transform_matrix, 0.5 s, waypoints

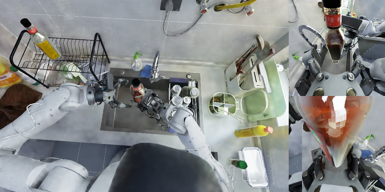R 396 143 250, 26 95 -14, 96 -26 0, 70. L 371 161 321, 40 -89 -20, -91 -41 0, 103. Camera 185 38 931, 31 9 -95, 28 -96 0
right matrix: 0.035 0.965 0.261 0.396 0.140 -0.263 0.954 0.143 0.989 0.003 -0.145 0.250; gripper: 0.070
left matrix: 0.081 -0.913 0.400 0.371 -0.184 -0.408 -0.894 0.161 0.979 -0.001 -0.201 0.321; gripper: 0.103

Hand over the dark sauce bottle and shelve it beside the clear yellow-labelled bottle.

right matrix: 0.042 0.966 0.253 0.389 0.136 -0.257 0.957 0.158 0.990 -0.006 -0.142 0.250; gripper: 0.030
left matrix: 0.083 -0.909 0.408 0.377 -0.182 -0.416 -0.891 0.159 0.980 0.000 -0.200 0.321; gripper: 0.104
